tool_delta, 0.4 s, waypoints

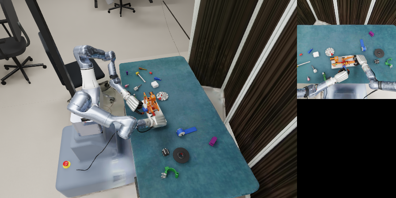R 45 1085 762, -27 61 74, 94 3 33, 42, tips -23 94 113, -39 128 134, -34 77 77, -48 82 64, -65 80 58. L -59 1070 841, 60 80 4, 31 -19 -93, 58, tips -4 89 127, 11 135 148, 13 82 71, 32 78 72, 49 80 66. Camera 1142, -1 75 67, 100 1 0

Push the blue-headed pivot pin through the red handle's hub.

R500500500500500500505t500500500i500500500m500500500 L492508497500499500506t500500500i500500500
